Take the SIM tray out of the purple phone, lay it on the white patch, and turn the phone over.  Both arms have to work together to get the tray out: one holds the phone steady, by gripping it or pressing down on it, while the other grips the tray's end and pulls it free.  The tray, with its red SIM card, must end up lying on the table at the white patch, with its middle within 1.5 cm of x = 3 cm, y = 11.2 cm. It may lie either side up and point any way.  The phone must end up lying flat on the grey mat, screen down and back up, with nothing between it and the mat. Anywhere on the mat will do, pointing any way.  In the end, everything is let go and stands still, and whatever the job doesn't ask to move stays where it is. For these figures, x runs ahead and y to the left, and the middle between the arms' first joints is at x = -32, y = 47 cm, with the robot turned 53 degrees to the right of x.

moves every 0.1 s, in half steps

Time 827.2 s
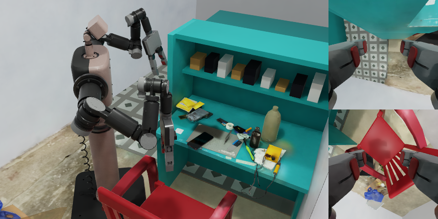C534 R504767539501600501514501401105e483715514 L494753752527596506449519416105e452709762

R501502504500502500500e500502502
R503504510502508500500e499504504
R505510523506516501500e499510506 L497502504
R507518533508522501500e499516510
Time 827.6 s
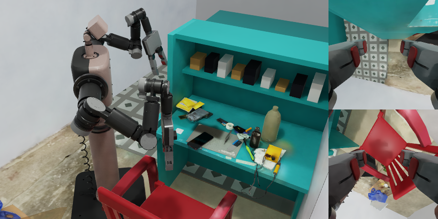C534 R505769544501600504506504400106e483717516 L494753752527596506449519416106e452709762

R510524546510528503500e498520516
R512528556512536504500e497524520
R517532565514542504500e495530523
R520536571513544506500e494534527
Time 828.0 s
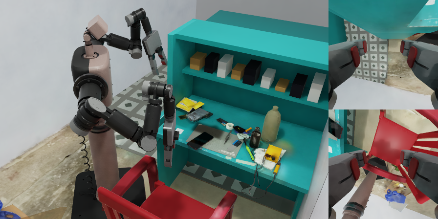C534 R508775557501599514477514404106e482723520 L494753752527596506449519416106e452709762

R522540576515550506500e492536529
R523542580515554506500e488540531
R525542582517556508500e485540534
R529542583517558508500e483542536
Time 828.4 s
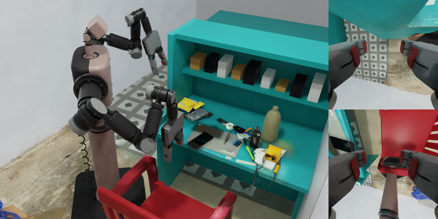C534 R515784575505597525439523424106e479731527 L494753752527596506449519416106e452709762

R531544581517560510500e479542535
R531544579519562511500e475542537
R534542577519562511500e473542537
R534538573519560511500e470538538
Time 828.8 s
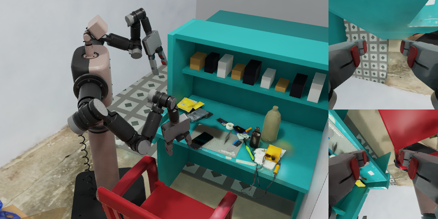C534 R522792593512593536410525465106e474740535 L494753752527596506449519416106e452709762

R535536567519560511500e468538538
R534534563519560511500e467536536
R532532557519556511500e465532535
R531528551519554509500e463530533
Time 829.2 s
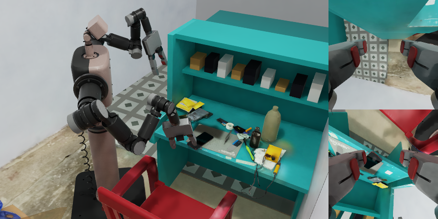C534 R530799606523588542403520512106e466748543 L494753752527596506449519416106e452709762

R530524547519552509500e463526531
R529520540517546508500e465522532
R526516534517542506500e468518530
R522512529517540506500e468518524
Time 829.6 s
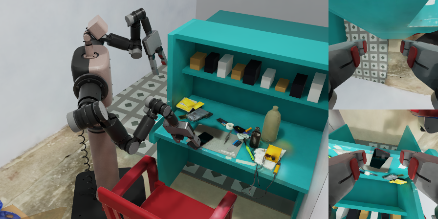C534 R537802615533583544412510547106e459753549 L494753752527596506449519416106e452709762

R519510525515534506500e473514522
R517506521512530504500e477510521
R514506516512526504500e479508517
R512504512510518503500e484506514
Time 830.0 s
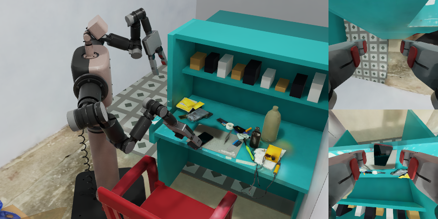C534 R540803620540580545424502565106e454755553 L494753752527596506449519416106e452709762

R509504505506514503500e491502509
R506502503502508500500e495502503
Re498500502
hold
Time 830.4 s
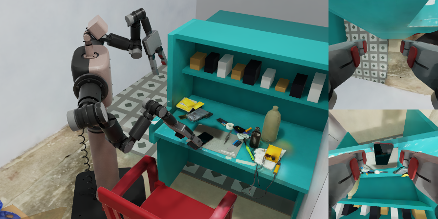C534 R541803620542579544428500569106e452755554 L494753752527596506449519416106e452709762

hold
R501502496
R501502496
hold
R504502503e500500500
R518506517505500497500e498500502
R534512531509500493500e492504503
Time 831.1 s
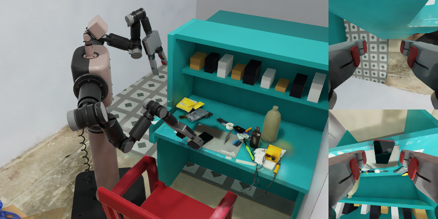C534 R545804623544577546428500569106e452755555 L494753752527596506449519416106e452709762

R541522540511500491500e487504506
R544526545512500489500e485504508
R543530542512502489500e485504508
R539528538512502489500e485504506
